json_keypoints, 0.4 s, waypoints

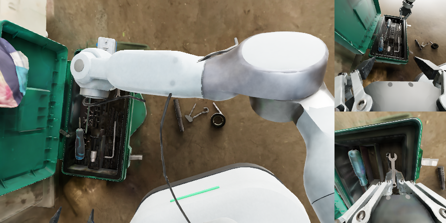R 466 132 140, 9 18 -98, -45 -87 -21, 9. L 127 332 294, 72 -26 -64, -34 -94 0, 101. Camera 284 -100 849, 4 14 -99, -34 -93 -15
{"right": {"points": [455.0, 109.7, 257.9, 472.7, 144.2, 143.4, 459.8, 119.1, 137.5]}, "left": {"points": [40.8, 363.4, 371.5, 106.8, 275.2, 294.3, 147.6, 389.6, 294.0]}}

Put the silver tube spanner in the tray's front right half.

{"right": {"points": [454.1, 109.1, 258.7, 475.2, 150.1, 145.8, 455.6, 112.0, 136.8]}, "left": {"points": [41.0, 363.2, 371.3, 106.9, 275.1, 294.0, 147.7, 389.4, 293.8]}}
